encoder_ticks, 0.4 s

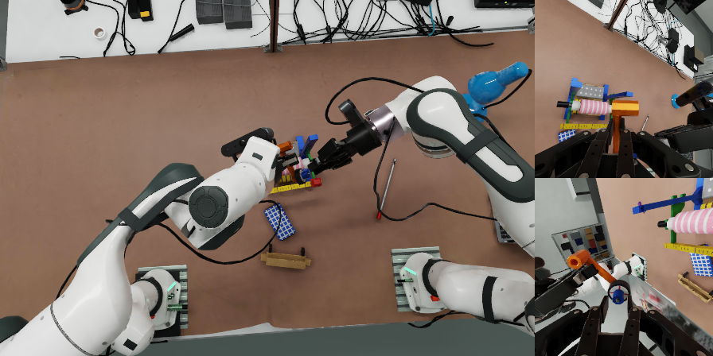R joints 0 -5 28 -119 71 98 -2, 362 -63 444, -41 82 -40, -15 -50 -85, 33. L joints -39 -12 -12 -120 -2 142 -68, 389 18 455, 38 -42 -83, 17 -85 50, 14. Camera 237 72 1203, 14 -1 -99, -7 -100 0
2042,1994,2369,697,2855,3167,2025,33,1604,1914,1906,684,2028,3659,1271,14

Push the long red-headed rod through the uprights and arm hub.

2007,1961,2349,631,2727,3216,2085,32,1604,1916,1905,684,2028,3657,1271,0
